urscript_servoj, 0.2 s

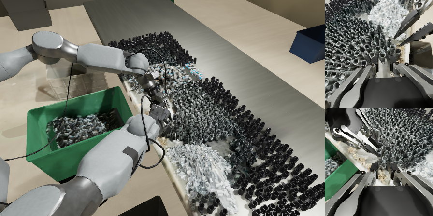R joints 41 61 -90 79 110 -27 4, 690 -10 75, 50 42 -76, 64 -77 0, 26. L joints -30 -70 87 -41 -74 14 53, 723 38 48, 22 -61 -76, -94 -34 0, 22. Camera 447 -501 765, 29 63 -72, 91 -42 0
servoj([0.7119, 1.0603, -1.5704, 1.3706, 1.9130, -0.4645, 0.0614]) # right
rq_move(188) # right
servoj([-0.5310, -1.2277, 1.5237, -0.7161, -1.2990, 0.2453, 0.9176]) # left
rq_move(200) # left

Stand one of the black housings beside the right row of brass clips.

rq_move(189) # right
servoj([-0.5528, -1.1267, 1.5009, -0.8913, -1.3540, 0.3430, 0.7250]) # left
rq_move(255) # left
